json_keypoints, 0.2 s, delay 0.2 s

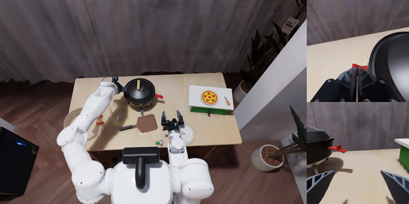R 476 -168 69, 99 8 -12, 8 -99 -8, 85. L 644 175 148, 63 -14 -76, -21 -98 0, 0. Camera -100 -43 1224, 50 -1 -87, -3 -100 -1
{"right": {"points": [357.7, -177.7, 83.3, 472.4, -115.2, 73.0, 480.4, -220.0, 65.0]}, "left": {"points": [567.9, 191.6, 239.3, 641.5, 165.0, 147.8, 645.7, 184.5, 147.7]}}

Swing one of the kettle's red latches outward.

{"left": {"points": [573.1, 215.9, 214.6, 646.8, 189.9, 122.9, 650.9, 209.5, 122.9]}}
